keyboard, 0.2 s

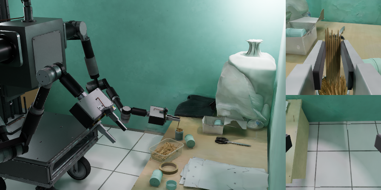R -84 512 1029, 69 68 -24, -35 2 -94, 82. L 195 781 1747, 98 17 -6, -6 0 -100, 14. Base. Camera 906, 0 34 94, 100 0 0

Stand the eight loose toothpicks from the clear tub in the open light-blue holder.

R> x1 L> f7 w1 x3
